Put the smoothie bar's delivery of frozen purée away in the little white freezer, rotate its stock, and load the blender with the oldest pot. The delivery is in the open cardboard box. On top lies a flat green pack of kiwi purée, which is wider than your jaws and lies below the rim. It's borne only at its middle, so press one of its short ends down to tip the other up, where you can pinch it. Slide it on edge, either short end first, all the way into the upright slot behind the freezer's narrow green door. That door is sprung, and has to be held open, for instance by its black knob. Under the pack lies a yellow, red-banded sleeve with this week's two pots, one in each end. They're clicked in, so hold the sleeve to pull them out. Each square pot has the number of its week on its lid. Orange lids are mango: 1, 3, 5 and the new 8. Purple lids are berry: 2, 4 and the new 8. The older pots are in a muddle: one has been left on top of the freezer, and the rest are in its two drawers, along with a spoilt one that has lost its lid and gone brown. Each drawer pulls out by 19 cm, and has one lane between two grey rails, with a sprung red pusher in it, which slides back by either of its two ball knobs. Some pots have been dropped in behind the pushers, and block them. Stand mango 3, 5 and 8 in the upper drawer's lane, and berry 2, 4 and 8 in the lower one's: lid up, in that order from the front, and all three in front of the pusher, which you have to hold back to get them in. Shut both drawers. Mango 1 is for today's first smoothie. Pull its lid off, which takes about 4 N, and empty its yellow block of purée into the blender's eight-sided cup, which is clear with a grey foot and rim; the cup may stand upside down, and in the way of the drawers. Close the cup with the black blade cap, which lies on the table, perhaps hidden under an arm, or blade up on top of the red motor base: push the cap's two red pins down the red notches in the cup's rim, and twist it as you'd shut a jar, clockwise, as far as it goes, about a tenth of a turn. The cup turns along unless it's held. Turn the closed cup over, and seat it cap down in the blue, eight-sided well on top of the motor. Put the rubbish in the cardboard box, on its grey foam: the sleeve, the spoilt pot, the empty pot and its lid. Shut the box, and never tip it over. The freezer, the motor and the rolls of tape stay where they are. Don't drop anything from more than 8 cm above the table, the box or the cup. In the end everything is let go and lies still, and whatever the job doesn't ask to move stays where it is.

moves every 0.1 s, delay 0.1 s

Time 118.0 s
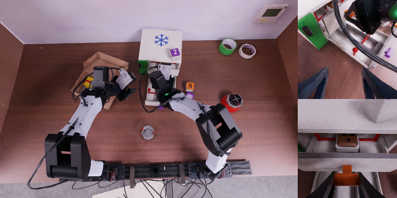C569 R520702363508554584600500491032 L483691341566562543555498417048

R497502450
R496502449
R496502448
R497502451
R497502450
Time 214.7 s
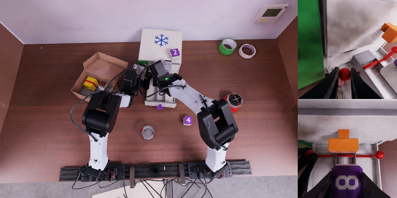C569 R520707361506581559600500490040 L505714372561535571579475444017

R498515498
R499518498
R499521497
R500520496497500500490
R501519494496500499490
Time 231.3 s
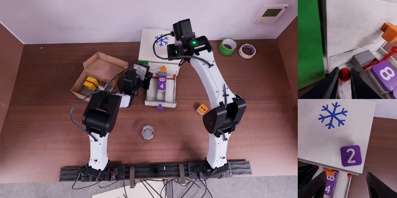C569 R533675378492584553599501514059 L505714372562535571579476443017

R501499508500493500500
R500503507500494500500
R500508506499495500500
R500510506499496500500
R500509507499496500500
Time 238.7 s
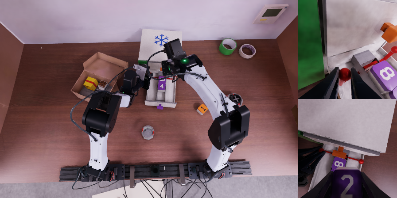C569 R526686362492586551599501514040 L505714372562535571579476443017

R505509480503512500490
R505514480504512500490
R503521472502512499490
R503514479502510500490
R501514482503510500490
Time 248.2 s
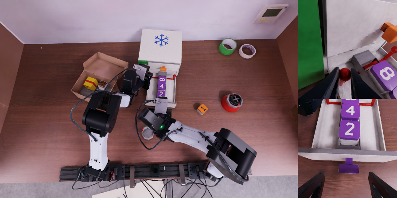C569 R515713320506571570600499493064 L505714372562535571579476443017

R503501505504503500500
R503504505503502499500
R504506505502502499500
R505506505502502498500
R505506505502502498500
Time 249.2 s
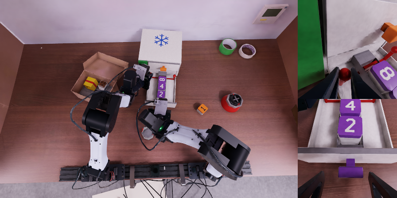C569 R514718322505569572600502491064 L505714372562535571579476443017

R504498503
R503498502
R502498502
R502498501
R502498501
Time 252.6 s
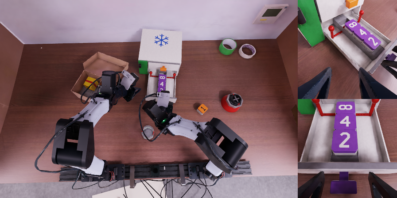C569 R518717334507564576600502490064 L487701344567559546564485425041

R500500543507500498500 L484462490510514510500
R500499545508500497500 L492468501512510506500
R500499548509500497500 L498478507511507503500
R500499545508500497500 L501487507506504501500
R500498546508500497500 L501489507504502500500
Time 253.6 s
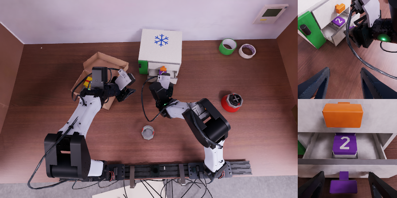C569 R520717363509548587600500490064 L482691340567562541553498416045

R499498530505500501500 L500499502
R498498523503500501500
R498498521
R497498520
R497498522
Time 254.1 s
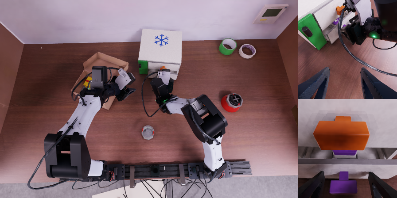C569 R521717369509546588600499490064 L482691341567561541553498415045

R497498522
R497498521
R497498521
R497498518
R497498516
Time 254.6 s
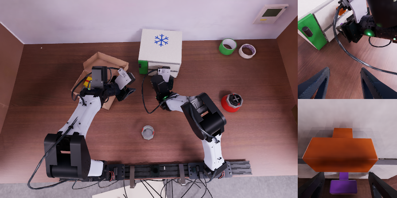C569 R522717373509546588600499490064 L482691341567561542554498416045

R497498514
R497498513
R497498513
R497498513
R496499510
R496499508
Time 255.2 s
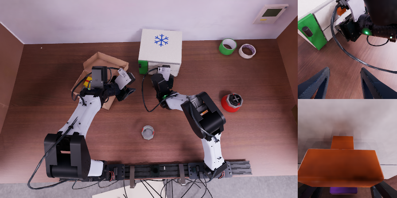C569 R522717374509546588600498490064 L482691341567561542554498416045

R496498508
R495493494
R494487481502499502500
R494483469502498502500
R506479461502494501500
R511479459502490502500
R516485463500488501500
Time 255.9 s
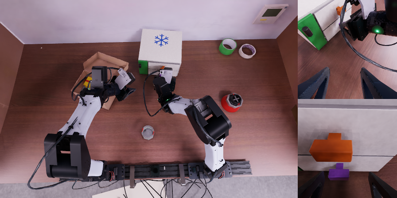C569 R524712368508543590600500492064 L482691341567561542554498416045

R519491464499484499500
R524495465499482499500
R522497465498481498500
R520500464498480498500
R518501463499480499500
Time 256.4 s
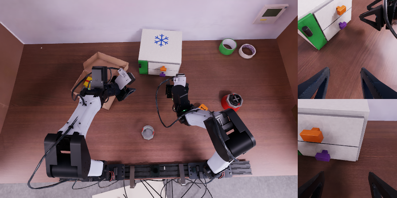C569 R536706356495541591600500505064 L482691341567561541554498416045

R518503462499480499500
R518505461498480499500
R517505461498480499500
R516505461499480500500
R515506461499480500500
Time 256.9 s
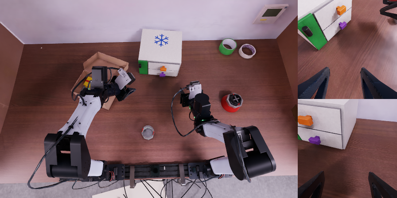C569 R551705345483541590598499519064 L482691341567561541554498416045

R514507459499479500500
R512507459499478500500
R510509458499477500500
R509510457499476501500
R507510458500476501500
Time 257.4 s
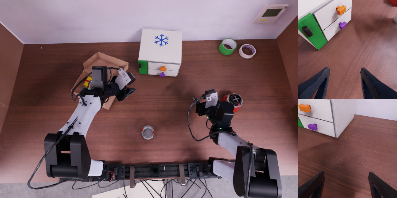C569 R566706334472542586595498531064 L482691341567561541554498416045

R504511459502474502500
R502513460503473502500
R500512464505474502500
R494502477508477501500
R495497485511479499500
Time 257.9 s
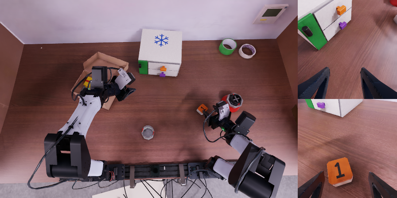C569 R576714319457547577588505547064 L482691341567561541554498416045

R497499486510482500500
R499502487509484500500
R498500489510486500500
R497498492510487499500
R496498494509489500500
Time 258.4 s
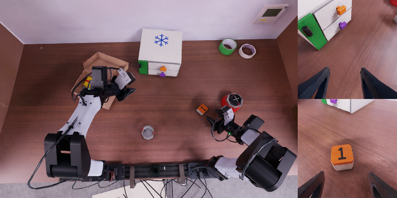C569 R579716314446545571580504559064 L482691341567561541554498416045

R496498495508491500500
R496499494507493501500
R497499494506493502500
R496499494505494503500
R495498497506495502500
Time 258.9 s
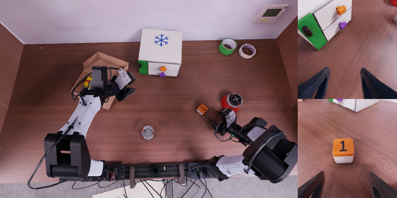C569 R582718312441545568576501565064 L482691341567561541554498416045

R493496498506496502500
R491496499504497504500
R491496499503498505500
R491496499502499506500
R491496499502499506500
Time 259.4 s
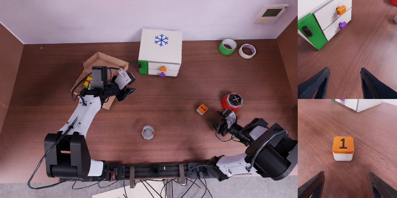C569 R582718311440544567574496568064 L482691341567561541554498416045

R492496498501499505500
R493498498500499504500
R495499499
R497501499
R497501498
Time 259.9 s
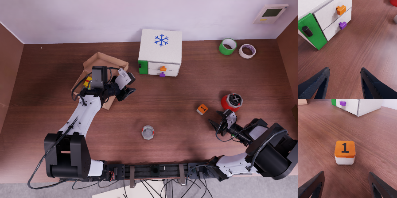C569 R581716312438540568574498568064 L482691341567561541554498416045

R498502498
R498502498
R498502498
R498501498
R498501499
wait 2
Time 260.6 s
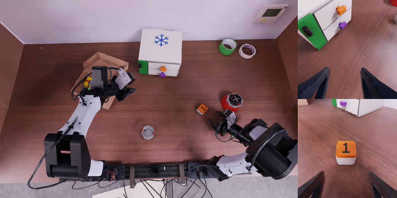C569 R581717311438540568574499568064 L482691341567561541554498416045

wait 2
R492506507
R486510512
R486508509497501503500
R488508508494503506500
R491509509495503504500
R490510508494503505500
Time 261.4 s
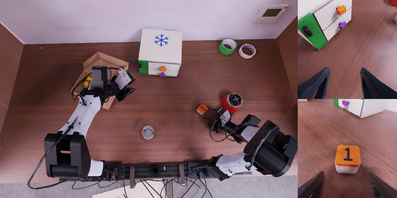C569 R576719316438539568571492570064 L482691341567561541554498416045

R493509504493503505500
R495508504493503504491
R497507505495503503491
R497508506496502502500
R497508505496502502500
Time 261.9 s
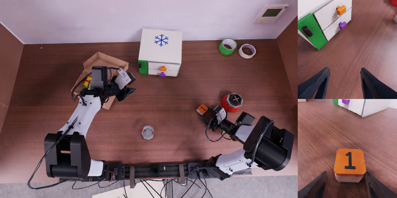C569 R573722318437539567572496569056 L482691341567561541554498416045

R496507505497502501500
R497506505497502501500
R499505502497502502500
R501504501497502501500
R502503501
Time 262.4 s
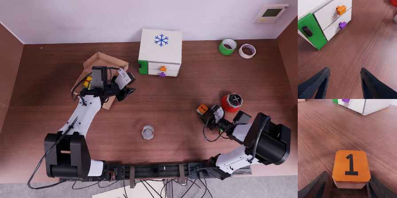C569 R571724320437539567572498569056 L482691341567561541554498416045

R502502502
R502501502
R502501502
R502501501
hold
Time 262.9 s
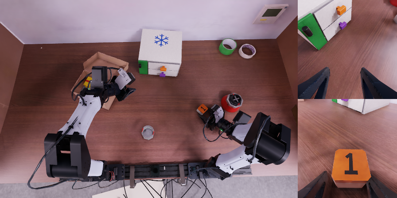C569 R571724320437540567573499569056 L482691341567561541554498416045

hold
hold
hold
R500500501500500500464
R500500501500500500464
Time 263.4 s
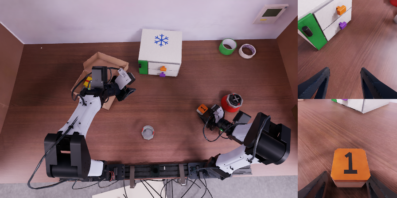C569 R571724320438541567573499568048 L482691341567561541554498416045

R500500501500500500481
R500500501500500500481
R500500500500500500481
R501486506503499499490 L509508493500507500500
R502471511505498497490 L518515486500513499500
R503468513506498496490 L520516485500515499500
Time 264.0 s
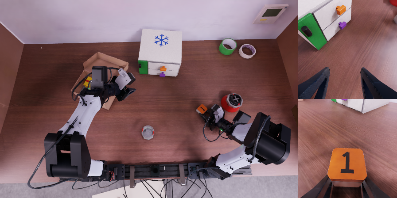C569 R571724320437541566573501568040 L482692341568561540553498415045

R491473514508493495490 L522518481500517499506
R474485508505488498490 L525518478501518499506
R464492504503486499490 L525519476500519498500
R463492504502485500490 L525521475500519498500
R462493504502485500490 L524521475500519498500
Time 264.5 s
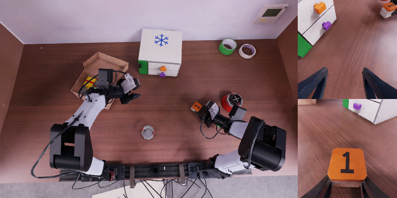C569 R561719321430541558563497578040 L489697336575560528537498407050

R462494504502485500490 L524520474500519498500
R461496504501485500490 L524520474499519498507
R461497505501485500490 L524520474500520498507
R461497506501485500490 L524518475500519497500
R461497505501485501490 L524516477502519497500
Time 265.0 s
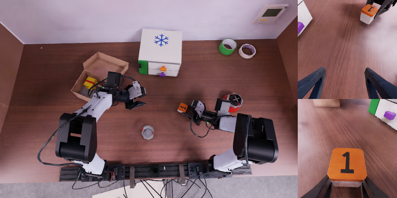C569 R543719320418541539542498591040 L496706329579560511517496401057

R460497505501484501490 L524514478502519497500
R460496505501485501490 L524513479502519497500
R459496505501484501490 L518505487503514497500
R459498503500484501490 L512497495504509496500
R461498503500485501490 L508493499504506497500
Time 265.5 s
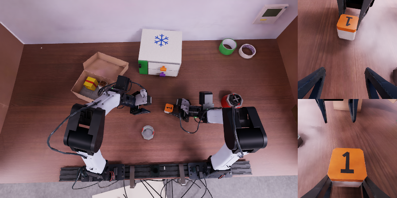C569 R525720320411542518520499598040 L503713322581559496498495400057

R472505503501489501490 L506493500502504497500
R482510504502493502490 L506494499501503498500
R490512503502496502490 L506495499501503498500
R494505504502497502490 L505496499501503498500
R497500503 L504497499
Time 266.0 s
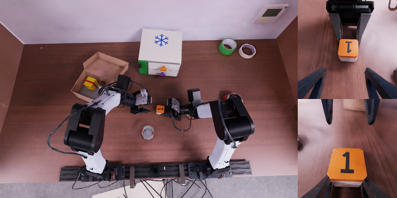C569 R516724320409541507508500600040 L504712322582557494495498400057

R500505501500499498490 L502499499
R502509499498500496490
R503512499498501495490
R504514498498502494490
R505517497496502493490
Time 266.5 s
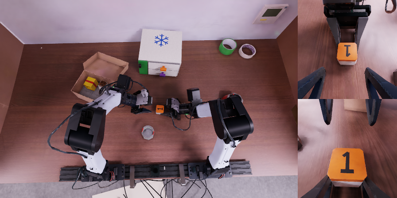C569 R515724321409540506507500600040 L505711321582556493493498400057

R506520496495503492490
R506522495495503492490
R507523495495503491490
R507523495495503491490
R507523495495503491490
R507523495495503491490
R507523495495503491490
R507523495495503491490
R507523495494503491490
R507523495494503491490
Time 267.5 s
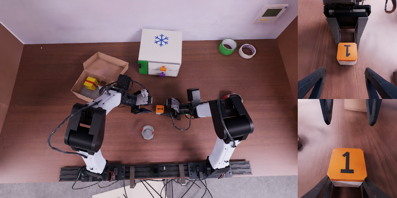C569 R515724321409540506507500600040 L505711321582556493493498400057

R507523495495503491490
R507523495495503491490
R507523495495503491490
R507523495495503491490 L509503498
R507523495495504491490 L517506497
R507523495495504491490 L516507495
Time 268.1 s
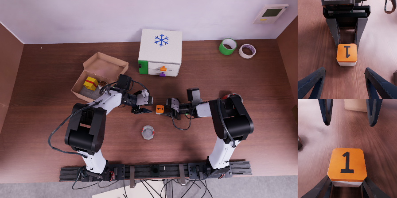C569 R515724321409541506507500600040 L507711321583556493492500400057

R507523495494503491490 L511512493496499502500
R507523494494504491490 L508515494495498503500
R507523495495504491490 L507516494495498503500
R507523495495504491490 L504514495496497503500
R507523494494504491490 L502512496497497503500
